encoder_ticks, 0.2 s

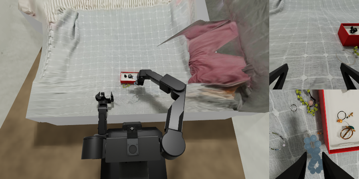R joints -77 19 101 -60 -74 31 59, 533 -69 81, 4 15 -99, 97 -22 0, 29. L joints -3 -5 1 105 5 -1 -31, 450 221 75, 94 -2 -34, -2 -100 0, 99. Camera -1 0 1235, 38 -3 -93, -4 -100 1
1169,2259,3194,1361,1202,2406,2721,29,2011,1995,2055,3239,2100,2039,1694,99

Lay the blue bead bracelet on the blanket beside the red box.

1154,2289,3185,1367,1186,2418,2723,25,2009,1993,2057,3239,2103,2038,1696,99
